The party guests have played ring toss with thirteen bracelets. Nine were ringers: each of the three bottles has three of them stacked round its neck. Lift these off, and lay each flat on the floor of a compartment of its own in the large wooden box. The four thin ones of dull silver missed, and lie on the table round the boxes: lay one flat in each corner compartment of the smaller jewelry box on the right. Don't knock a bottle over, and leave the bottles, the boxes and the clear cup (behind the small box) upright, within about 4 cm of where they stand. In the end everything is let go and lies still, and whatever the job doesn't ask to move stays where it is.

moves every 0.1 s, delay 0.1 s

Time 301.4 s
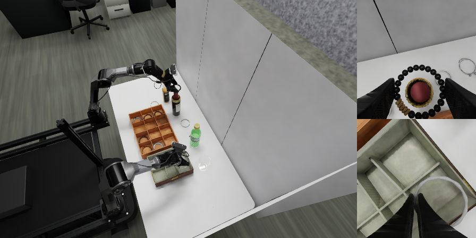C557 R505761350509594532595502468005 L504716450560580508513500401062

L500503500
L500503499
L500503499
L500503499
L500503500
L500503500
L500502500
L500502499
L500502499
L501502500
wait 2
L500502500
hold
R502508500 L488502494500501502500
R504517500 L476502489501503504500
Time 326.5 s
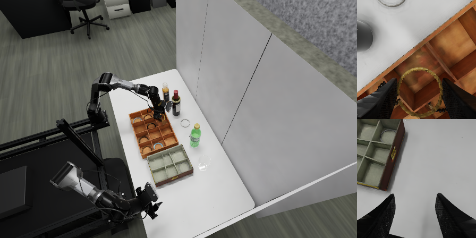C557 R481734294549579536558501419050 L479761426513599496471500404055

L500526499
L500524500
L501521500
L501519500
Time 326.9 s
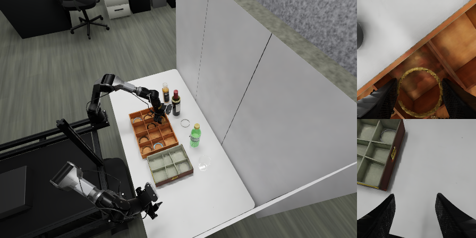C557 R481734294549579536558501419050 L478769426512599496471499404055

L501518500
L501518501
L501511501500501500514
L499507501500501501505
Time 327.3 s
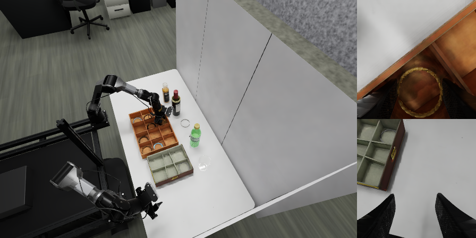C557 R481734294549579536558501419050 L479775425514599495471500404057

L496505501
L496506502
L496506502
L498495501
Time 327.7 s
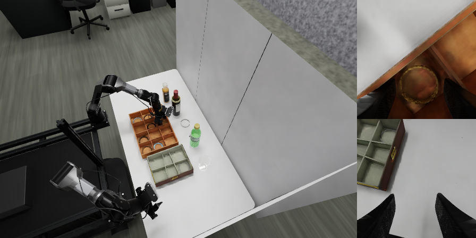C557 R481734294549579536558501419050 L480774425515599495470500405060

L499483501
L501462502500499501522
L502444503500498499522
L505441508500493492511
L508446512499488486500
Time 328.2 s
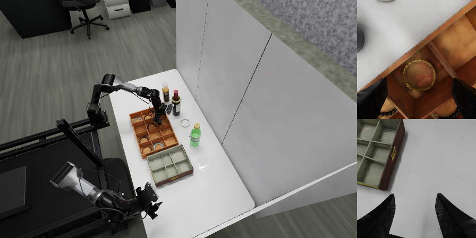C557 R481734294549579536558501419050 L480765425513599495471499404081

L508457517499485483500
L508465520499484482500
L509467523500483481500
L510467523500483480500
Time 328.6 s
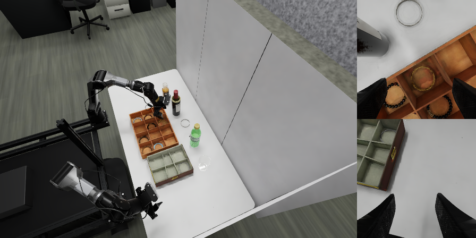C557 R481734294549579536558501419050 L482751428531595496485501401082

L512464526499483479500
L513462530499483479500
L516464536500487483500
L518468539500490488500
